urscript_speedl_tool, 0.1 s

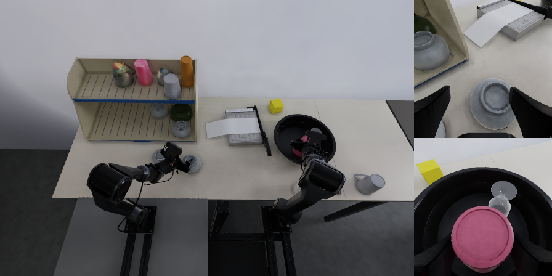R 510 895 516, 29 61 73, 93 0 -36, 65. L -94 915 452, 47 60 65, 79 4 -61, 82. Camera 1017, 2 86 52, 100 -2 0

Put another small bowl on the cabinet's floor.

speedl(in_tool([0.000, 0.000, 0.000, 0.00, 0.00, 0.00]), a=5) # right
rq_move(192) # right
speedl(in_tool([-0.005, 0.038, -0.011, -0.09, -0.04, 0.06]), a=5) # left
rq_move(50) # left
